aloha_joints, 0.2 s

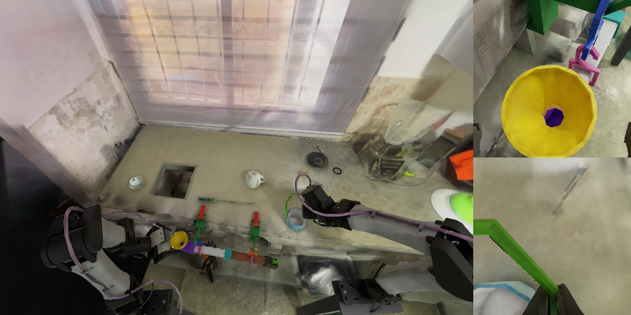R joints 37 83 44 -24 23 37, 293 -252 92, 56 -5 -82, -9 -100 0, 5. L joints 20 104 22 -7 51 91, 216 333 -16, 28 -73 -63, -94 -33 -4, 89. Camera -79 64 875, 64 -3 -77, -4 -100 0
[0.346, 1.821, 0.390, -0.120, 0.895, 1.596, 0.99, 0.649, 1.450, 0.770, -0.424, 0.397, 0.647, 0.06]

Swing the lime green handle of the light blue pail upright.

[0.346, 1.821, 0.389, -0.120, 0.895, 1.596, 1.00, 0.778, 1.406, 0.543, -0.001, 0.702, 0.657, 0.00]
